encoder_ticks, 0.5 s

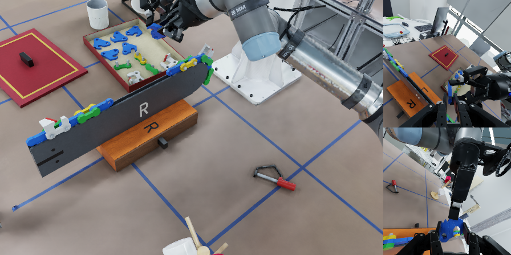R joints 18 -72 115 -27 65 -24, 420 -50 338, 66 68 -31, 65 -31 69, 53. L joints -38 -128 -110 -122 -119 -43, 420 -22 357, 13 -70 -70, -72 -55 41, 20. Camera 936 621 904, -47 -46 -75, -75 66 7
2252,1226,3359,1744,2789,1771,53,1617,586,793,657,697,1560,20

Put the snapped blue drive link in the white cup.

2252,1226,3360,1744,2789,1771,13,1622,580,804,650,703,1560,20
